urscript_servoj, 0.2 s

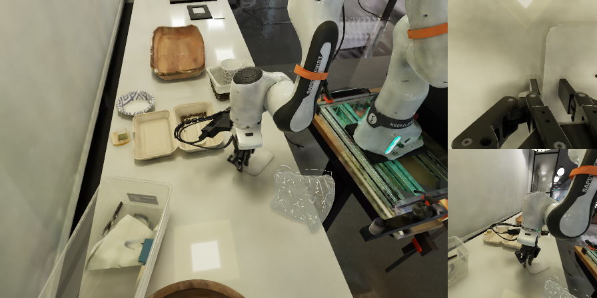R joints -17 24 10 -143 -12 167 -124, 455 -31 15, 0 3 -100, -80 -60 -1, 29. Camera 651 474 716, -17 -64 -75, -97 25 0
servoj([-0.2960, 0.4221, 0.1693, -2.4889, -0.2167, 2.9081, -2.1572])
rq_move(171)

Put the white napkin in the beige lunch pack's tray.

servoj([-0.2473, 0.4250, 0.1236, -2.4776, -0.2462, 2.9080, -2.1132])
rq_move(255)
